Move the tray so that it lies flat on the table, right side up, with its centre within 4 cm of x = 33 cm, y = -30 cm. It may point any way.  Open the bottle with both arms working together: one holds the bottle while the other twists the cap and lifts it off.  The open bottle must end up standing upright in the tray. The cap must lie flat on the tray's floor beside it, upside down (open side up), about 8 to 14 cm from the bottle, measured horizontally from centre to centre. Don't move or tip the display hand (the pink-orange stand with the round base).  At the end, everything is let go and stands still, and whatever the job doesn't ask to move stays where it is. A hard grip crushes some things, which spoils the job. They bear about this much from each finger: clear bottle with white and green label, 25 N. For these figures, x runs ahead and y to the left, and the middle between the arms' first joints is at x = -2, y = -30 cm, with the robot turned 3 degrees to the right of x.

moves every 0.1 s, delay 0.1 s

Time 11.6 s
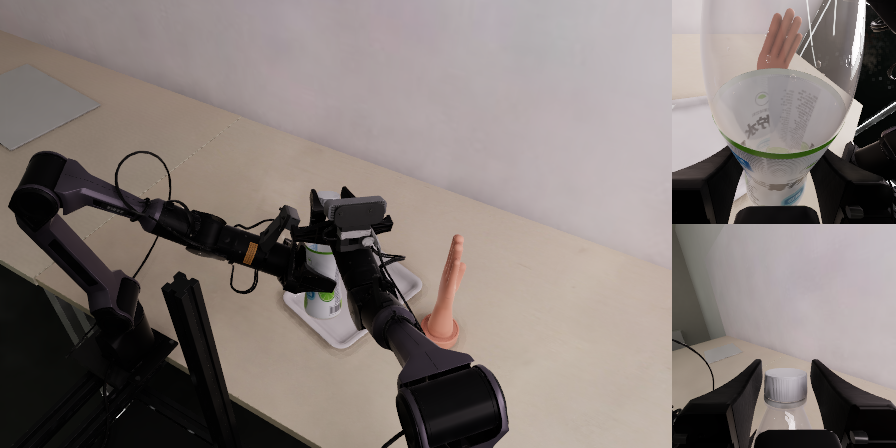C544 R495655434471492595594516530045 L496692420591542495510466407059

R499503504499500500491
R499503504498500500491
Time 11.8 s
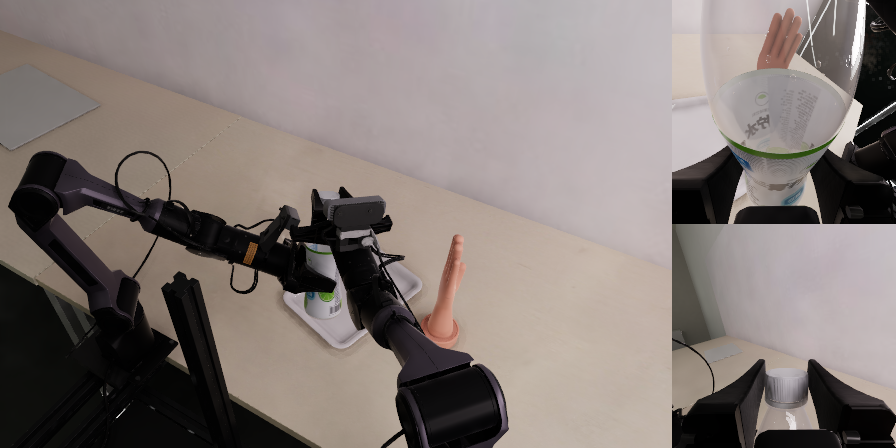C544 R495655434471493595594516530040 L496692420591542495511465407059

R499502504499500500491
R499502503499496501495 L501499499500506497500
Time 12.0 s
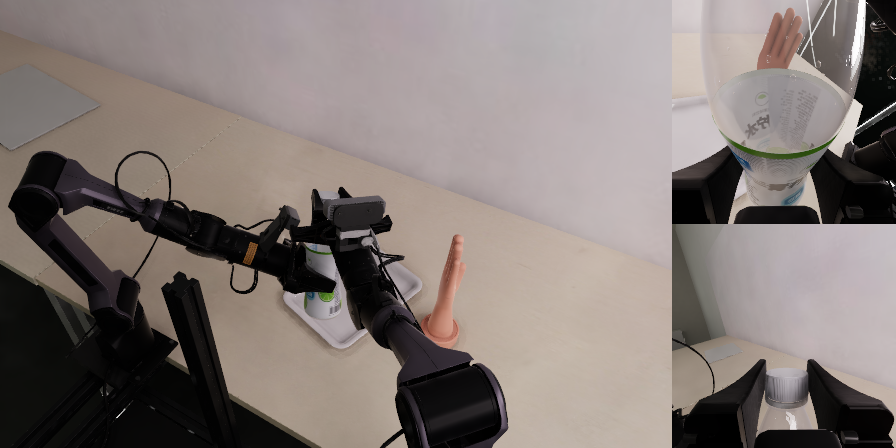C544 R495655435471493595594516530039 L496692420591542495511465407059

R498502502499491503495 L501499498500511495500
R499501501500485506495 L501498494500520492500
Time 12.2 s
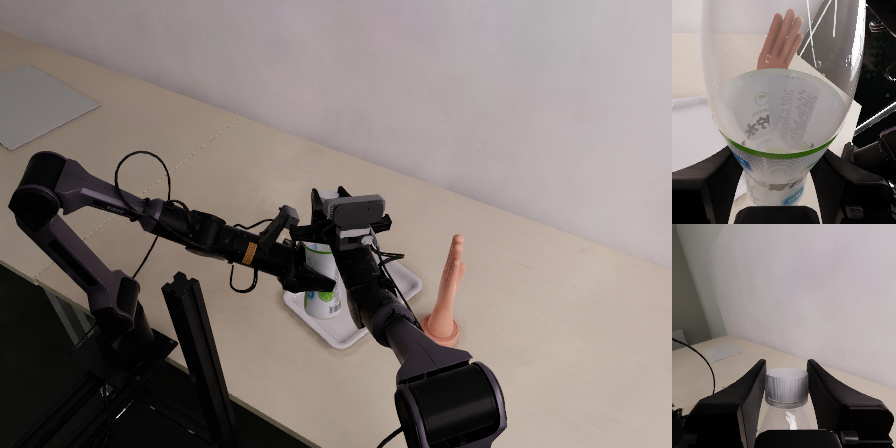C544 R494655435469493595593516532039 L496692421591541493509464407059

R499501500500481507506 L501498493499526491500
R498501499500478508500 L500498491499530490500
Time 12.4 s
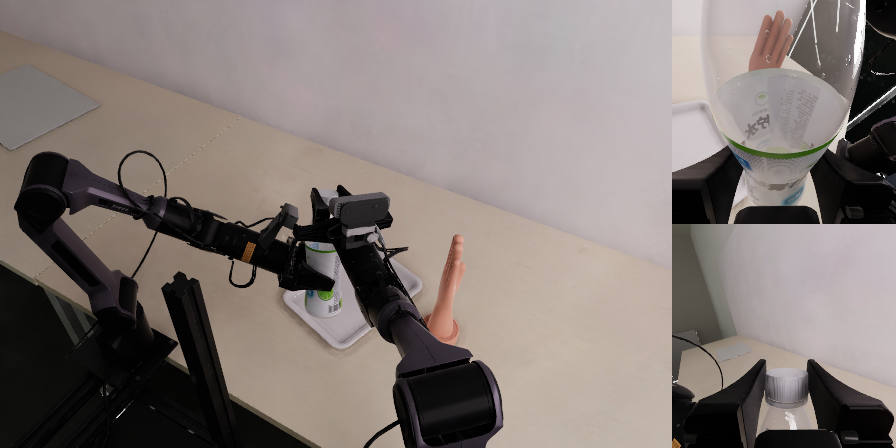C544 R494655436462491592590519539039 L496692421592537484498464407059

R498501498500477509500 L498498490499531490500
R497499497501480508500 L499496492499527490500
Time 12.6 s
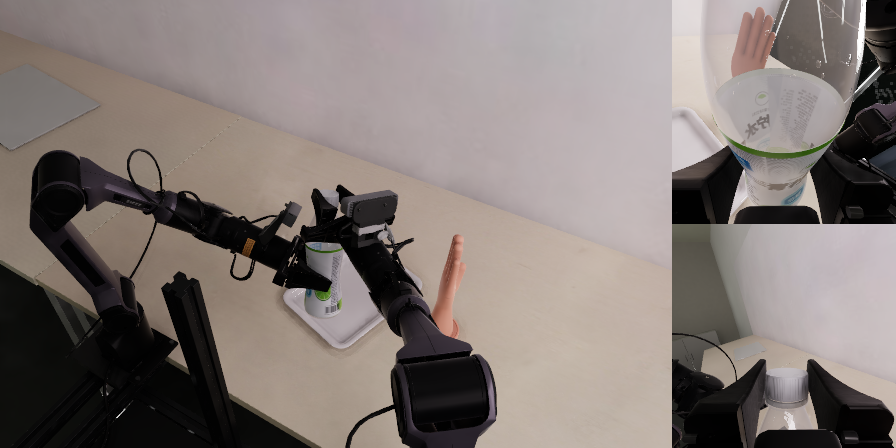C544 R494656436452489587584523549039 L496692420590531469482463409059

R497499497501482506500 L499497493500523491500
R497500497500488504517 L500499495501515494500
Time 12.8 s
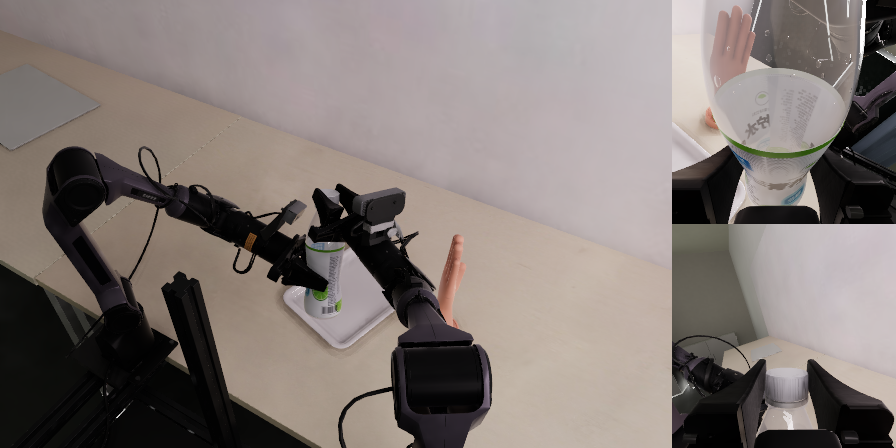C544 R494655436444486581577527558039 L496691419586526456467462413059

R497500498500493502517 L500500497502508496500
R498500498500497500510 L501501499502504498500
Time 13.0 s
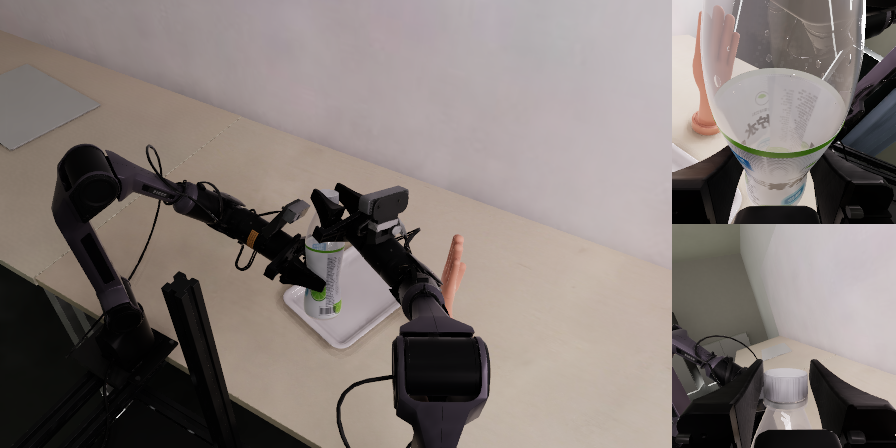C544 R494656436439485578572529563050 L495691418583523449459463417059

L502502503
R501498499500504498500 L503503505501494503500
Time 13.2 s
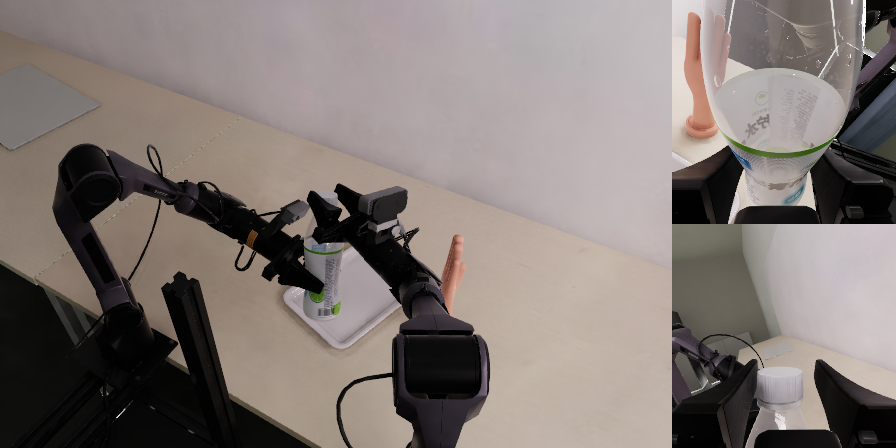C544 R493656436438485577571529564055 L495690417582522447456465417059

R502499499500509497500 L503504506501488505500
R502499500500516494500 L503505508501480508500
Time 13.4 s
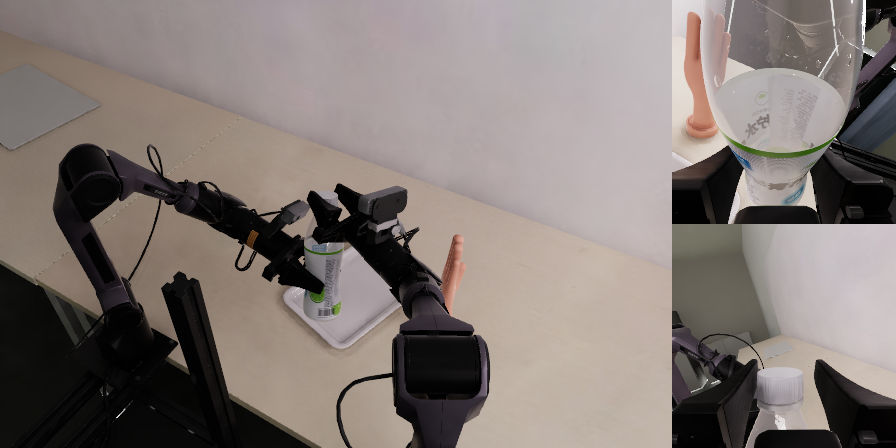C544 R494656436439486578573529563055 L495690417583523449458465416059

R503501500499520493500 L503504508500474510500
R505502500498523492500 L502503509500470511500
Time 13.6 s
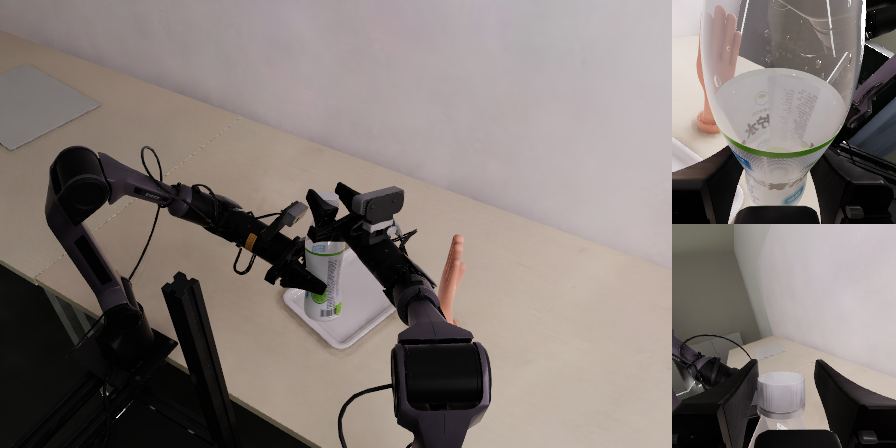C544 R493655436445487582578526557055 L496691417586527457467466412059

R506503500498524492500 L501504511500468512500
R506503500498521492495 L500504511500471511500
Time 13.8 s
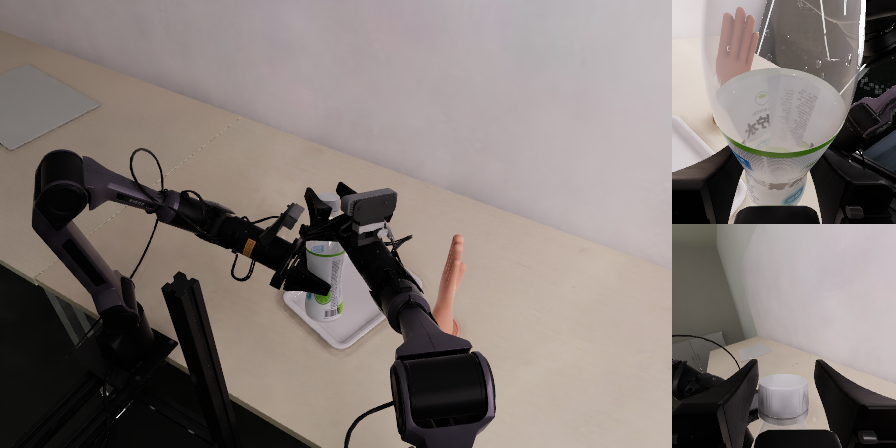C544 R493655436454489588586522547055 L496691417590532471482465408059

R506504499497518493495 L498505511500475510500
R505504498498511496491 L497505509500484507500
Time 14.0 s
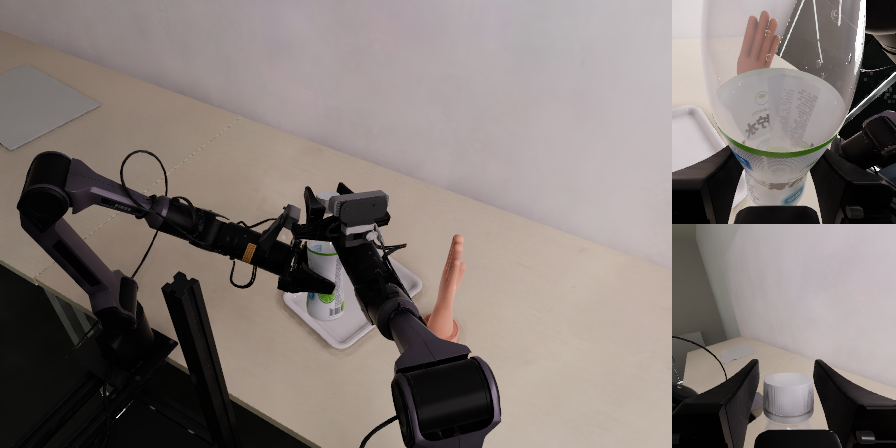C544 R493655436464491593591518537052 L497691419592537485499465406059

R504502498498506498491 L497504506500492504500
R502501498499502499491 L498501503500497502500
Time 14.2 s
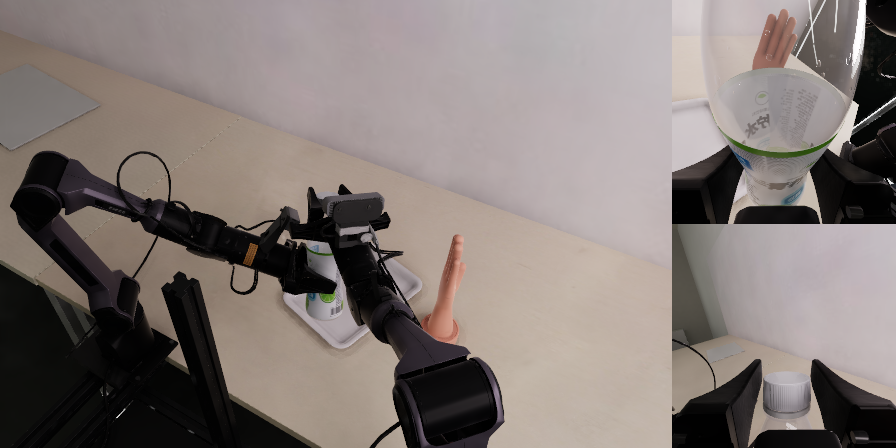C544 R494656436470493595594517531046 L496692420591540493508465407059

R500500497499501499491 L499499501
R500500497500500499491
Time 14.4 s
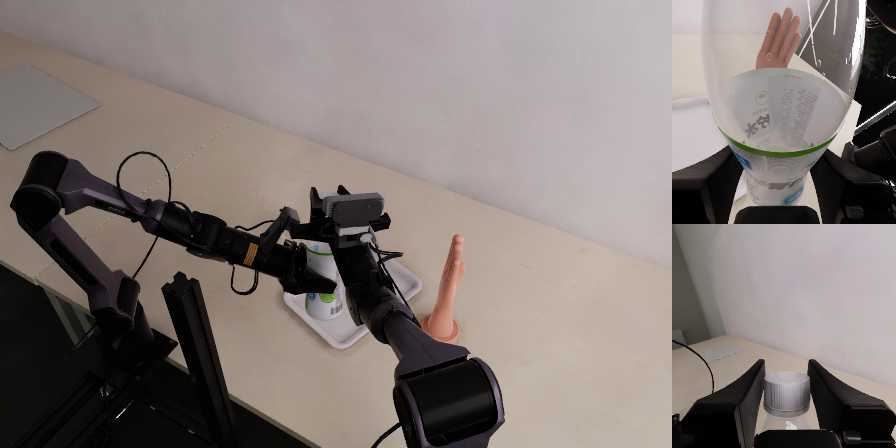C544 R494656436470494595594516530041 L496693420591541494510465407059

R501500497500500500491 L500498501
R500499498500496502495 L500497500500505498500
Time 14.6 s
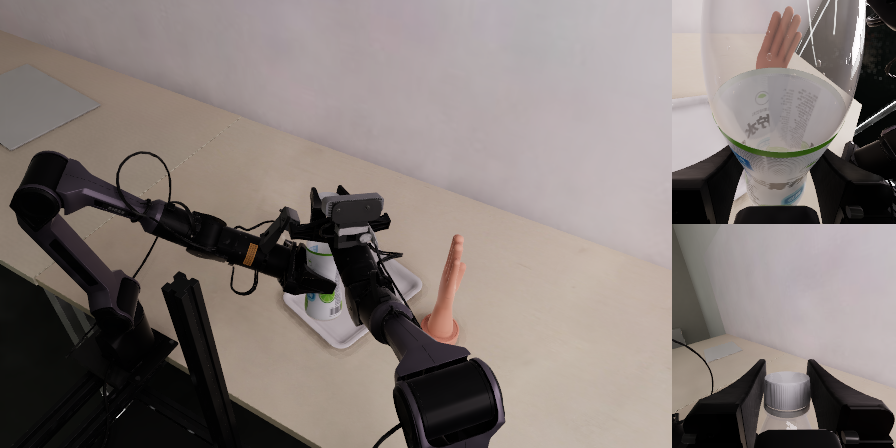C544 R494656436471494595594516530040 L496693420591542494510465407059

R500500498500491503495 L500498500499510496500
R499500499501485506495 L500498497498519493500
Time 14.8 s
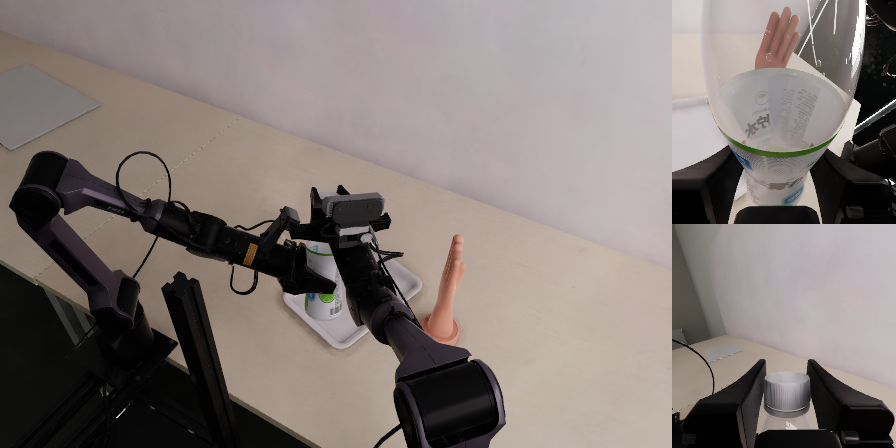C544 R494655436469493595593517532040 L496692420591541492507466406059

R499502499501481506506 L500499494498525491500
R499505499500478507500 L498501493496528491500
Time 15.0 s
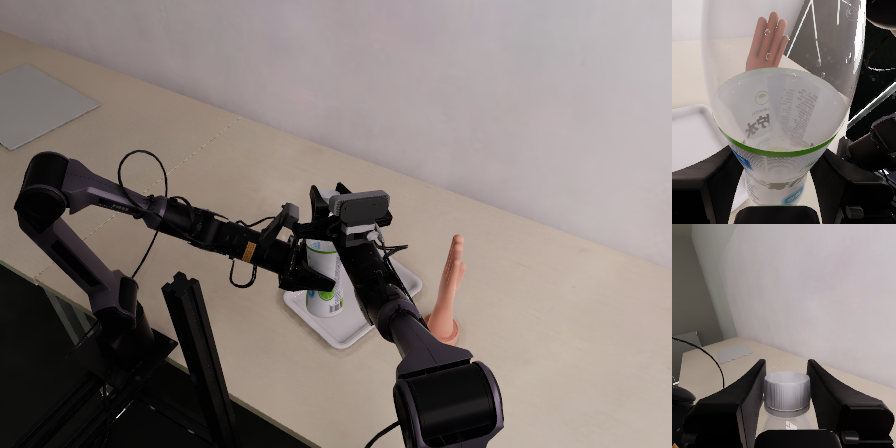C544 R494654436462490592590519540040 L497691420592536483496467406059

R499505499499477508500 L497501492496529491500
R499503499499480508500 L497500494496526492500
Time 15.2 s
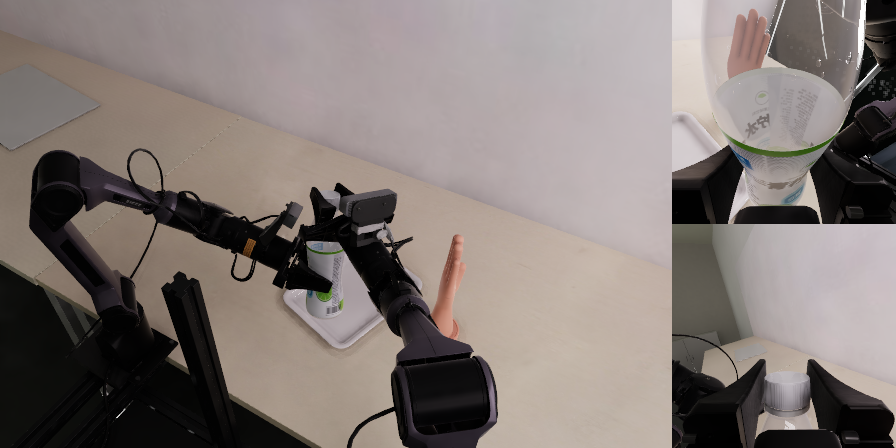C544 R494655435451489587584523550040 L496691419590532469480466408059

R499502500500483507500 L497498495496522493500
R499501501499489504500 L498501496497514495500
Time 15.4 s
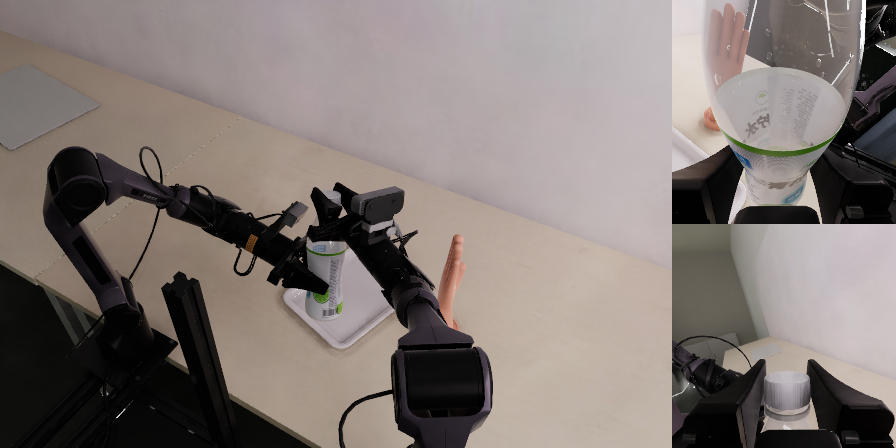C544 R494654435443486581577526559040 L496692418585527455465465413059

R499500501499494502500 L498504497498507497500
R500498503499497500500 L499509497499503498500
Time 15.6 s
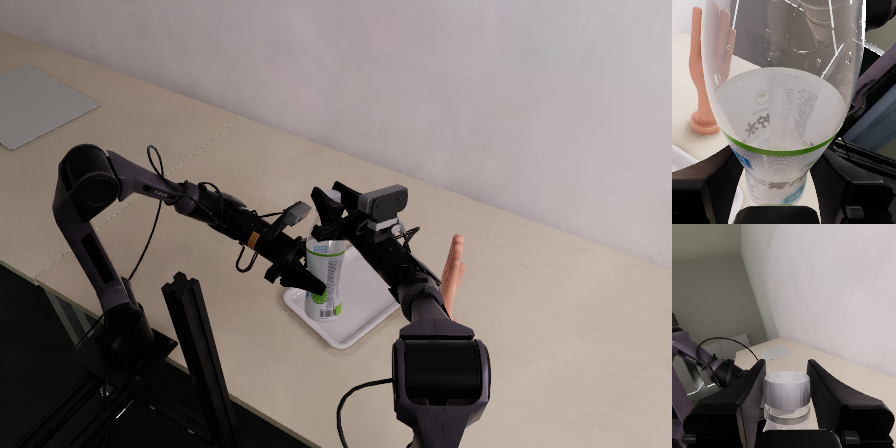C544 R494654435439484578573528563040 L496692417582524449458465416059

R501495504 L499514496
R502495505 L499516496
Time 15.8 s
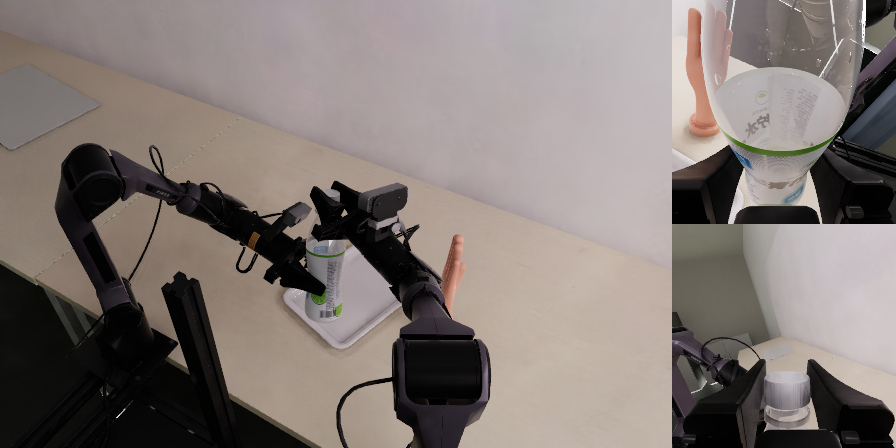C544 R493653435438484577572528564040 L496692417582524448457467416059

R502496505 L498516496
R502499504 L499512496497500501500
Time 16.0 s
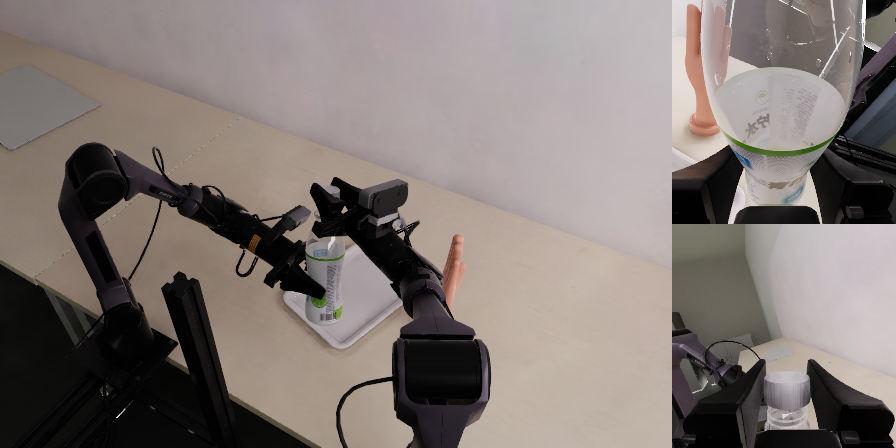C544 R493652436437484576571528564040 L496694417582523448456468416059

R502502504 L499508497497500501500
R502503503 L499505497497500502500
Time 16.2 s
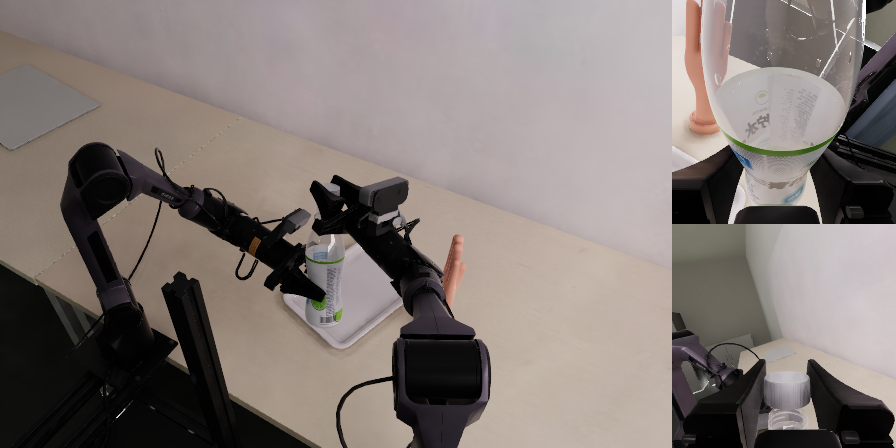C544 R493651436437483576571528565040 L496695417582523448456468416059

R502503503 L499505498497500502500
R502503503 L498505498497500502500
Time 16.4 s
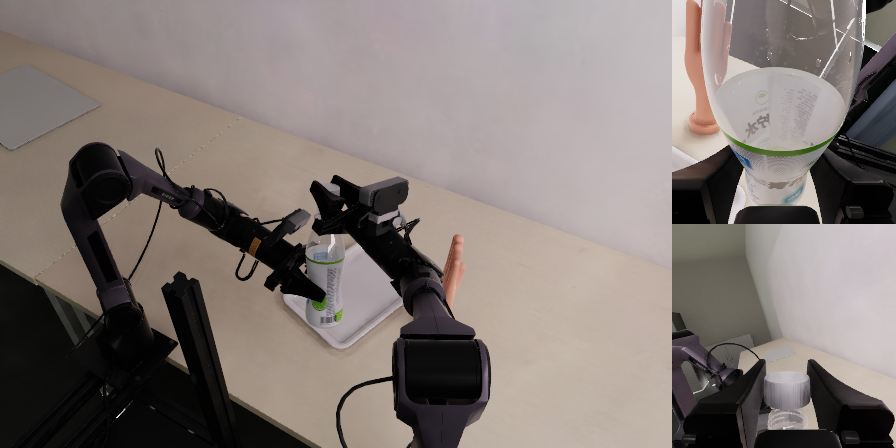C544 R493651436437484576571528565040 L496695417582523448456468416059

R502503503 L498505498497500502500
R502503503 L499504498497500502500
R501502502 L500503499
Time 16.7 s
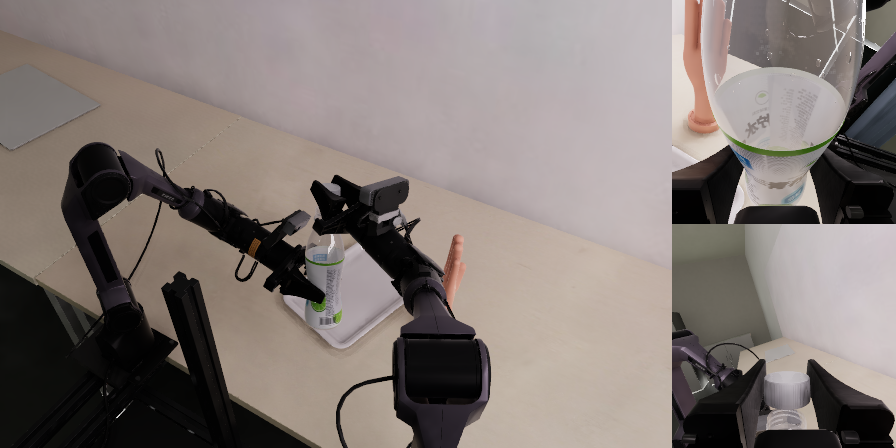C544 R494651436437484576571528564040 L496696416582523448457467416059

hold
hold
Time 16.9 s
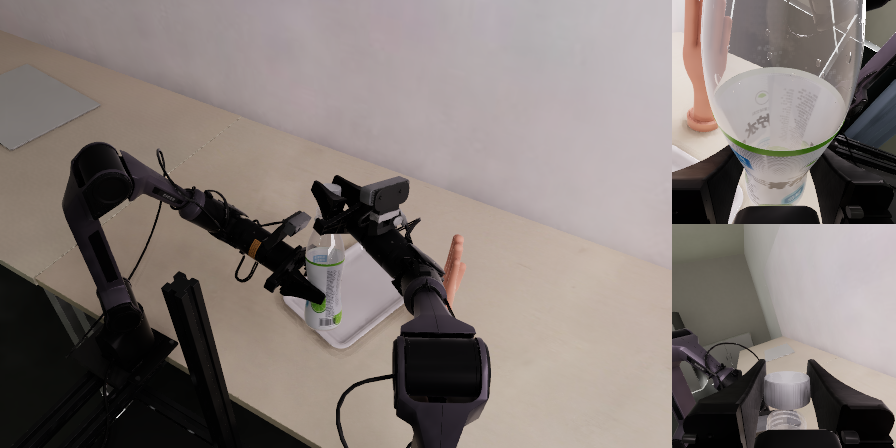C544 R494652437437485576571529564040 L496696416582523448457466417059

hold
hold
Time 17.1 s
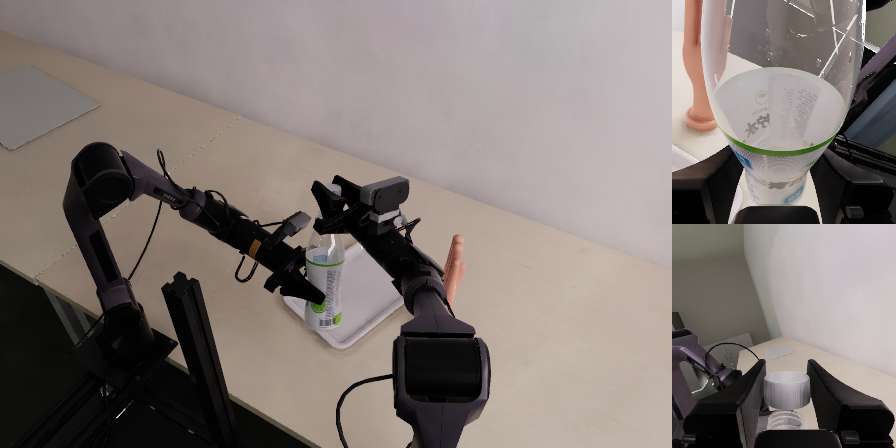C544 R494652437437485577571529564040 L496696416582523448457465417059

L504501506501499499500
L508503512503498499500
L517506527506495498500
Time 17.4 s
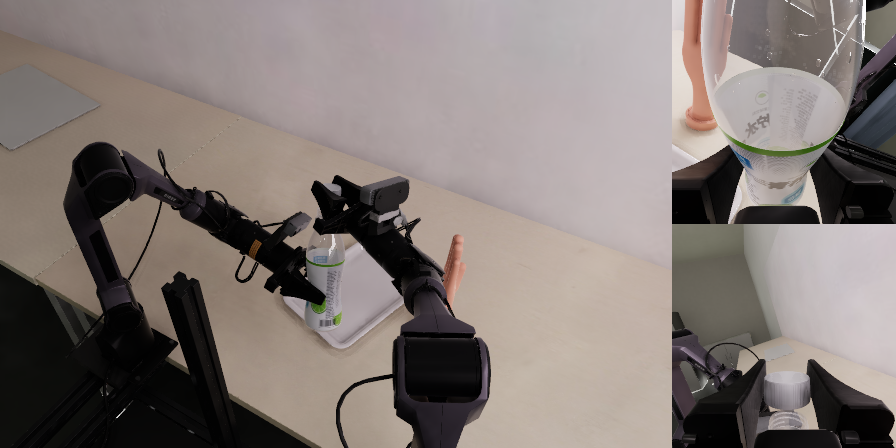C544 R494652437437485577571529564040 L496697416582523448457464417059

L526507540510492497500
R499504501500501498500 L533511556513489497500
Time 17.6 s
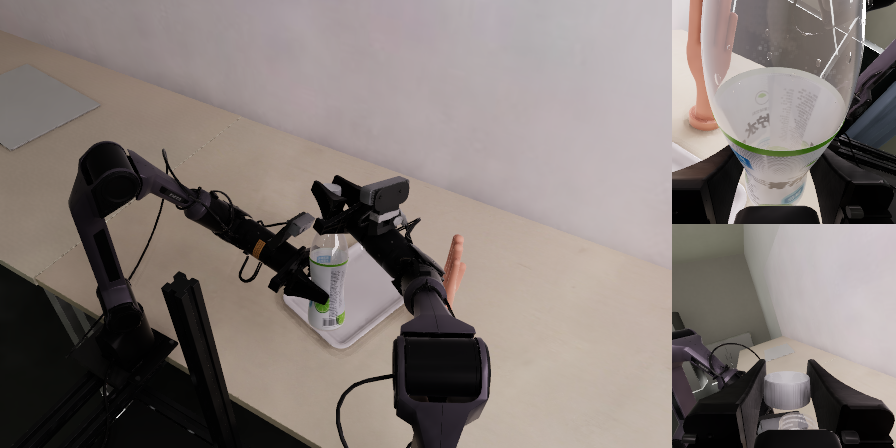C544 R494652437437485577571529564040 L498698419583524449458466416059

R499507501500501496500 L535516566516487498500
R497519503501503486500 L534521572517487499500
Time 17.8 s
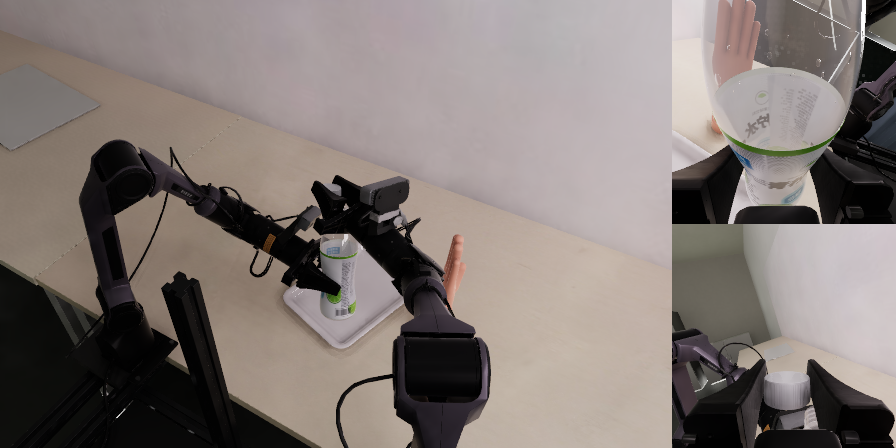C544 R494652437438485577572528564040 L503700427585525455462471412059

R494530503502503478500 L532524575518487499500
R493545503503504466500 L527527572517488500500
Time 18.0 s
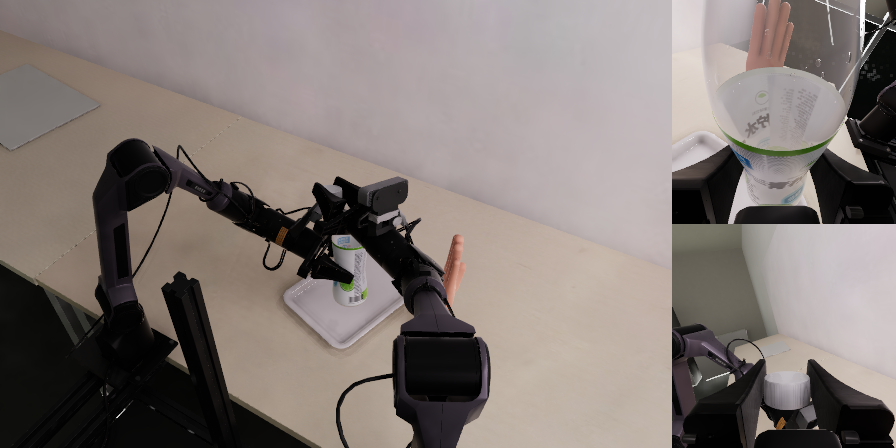C544 R494654438438489578575523562040 L509704438588528462468479408059

R492555503503503458500 L522528569516488501500
R493565501504501450500 L516527557514490501500
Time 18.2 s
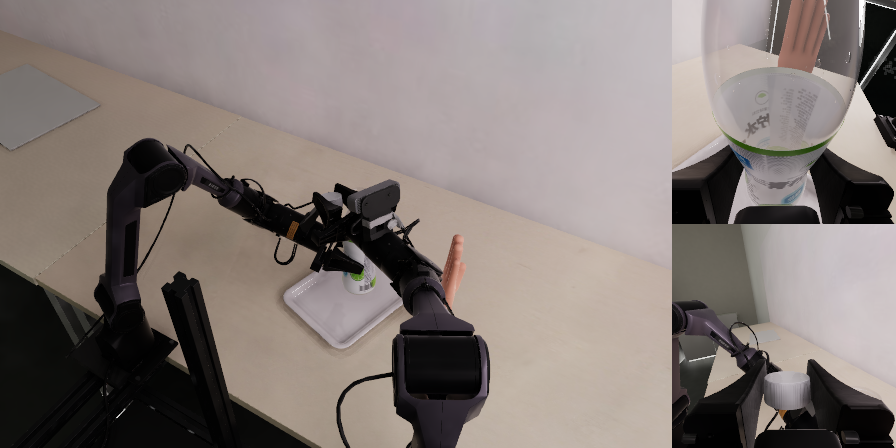C544 R494661438439498579579507561040 L513709448590531470473486405059

R496570499505499445500 L511526547512492502500
R500572496505496442500 L506522531509495501500
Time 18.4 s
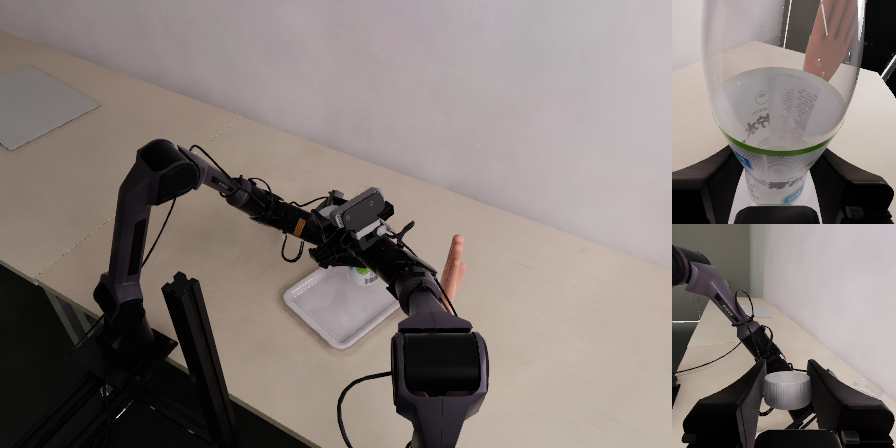C544 R493670439441513580578484560040 L515715456591534476478491403059

R503571494505493441500 L503518520506497501500
R507565492504490442500 L502515512505499500500
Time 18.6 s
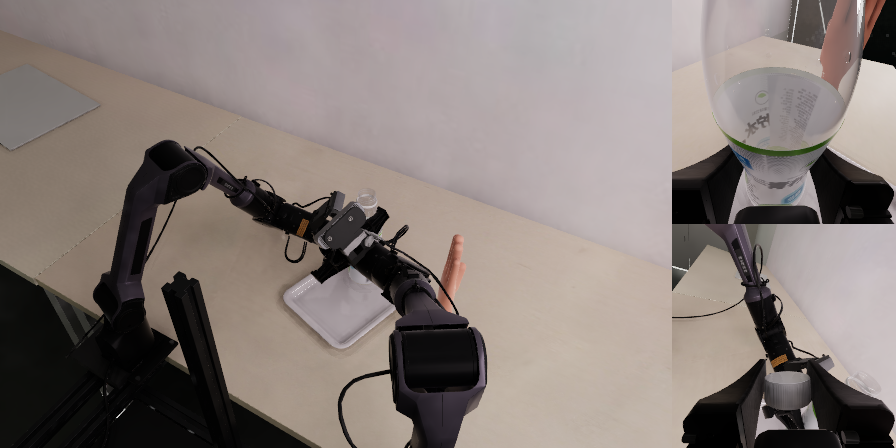C544 R493681439446528579567458561040 L516719460591536479480494402059

R510561491504488444500 L501513510504499500500
R512555492502487447500 L501509509504499499500
